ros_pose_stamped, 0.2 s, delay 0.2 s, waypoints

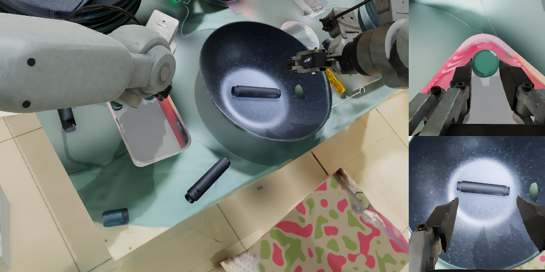R 561 -229 190, 50 4 -87, 9 -100 0, 59. L 597 37 38, 43 -25 -87, -50 -86 0, 28. Camera 152 197 701, 42 -33 -84, -15 -94 30
right_pose: {position: {x: 0.5610, y: -0.2288, z: 0.1902}, orientation: {x: -0.965, y: -0.042, z: -0.260, w: 0.009}}
right_gripper: {position: 0.0594}
left_pose: {position: {x: 0.5973, y: 0.0373, z: 0.0383}, orientation: {x: 0.932, y: -0.253, z: 0.251, w: 0.066}}
left_gripper: {position: 0.0276}

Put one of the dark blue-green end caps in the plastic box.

right_pose: {position: {x: 0.5609, y: -0.2290, z: 0.1902}, orientation: {x: -0.965, y: -0.042, z: -0.260, w: 0.009}}
right_gripper: {position: 0.0596}
left_pose: {position: {x: 0.5974, y: 0.0376, z: 0.0359}, orientation: {x: 0.932, y: -0.253, z: 0.250, w: 0.066}}
left_gripper: {position: 0.0169}
